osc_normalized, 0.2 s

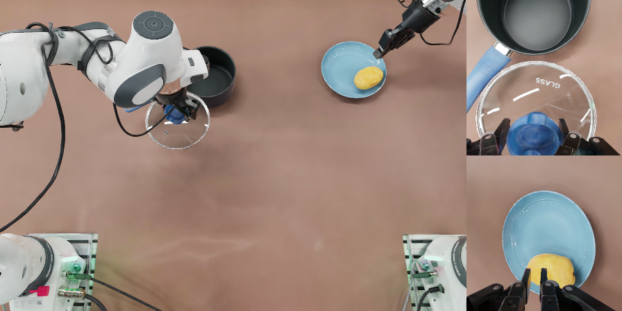R 573 -381 110, -22 45 -86, 39 -77 -50, 12. L 374 188 148, -1 3 -100, -41 -91 -2, 60. Camera -47 34 1049, 32 1 -95, 0 -100 -1

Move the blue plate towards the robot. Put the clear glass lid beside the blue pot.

[0.178, -0.135, -0.042, 0.002, -0.004, 0.118, 0.39, -0.115, 0.059, -0.224, 0.002, -0.004, -0.002, 0.52]
